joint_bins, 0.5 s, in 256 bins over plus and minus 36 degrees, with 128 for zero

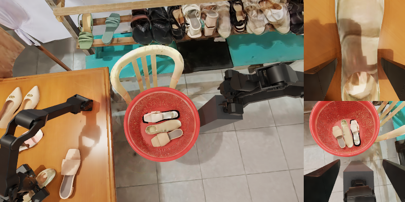R joints 5 41 62 -87 3 6, -3 -276 203, 1 41 -91, 100 -3 0, 71. L joints -112 120 90 -49 5 22, -398 578 32, -14 16 -98, 70 72 2, 75. Camera -229 16 921, 27 2 -96, 1 -100 -1

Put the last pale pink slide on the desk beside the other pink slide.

128 128 128 128 128 128 210 129 120 140 107 128 129 221
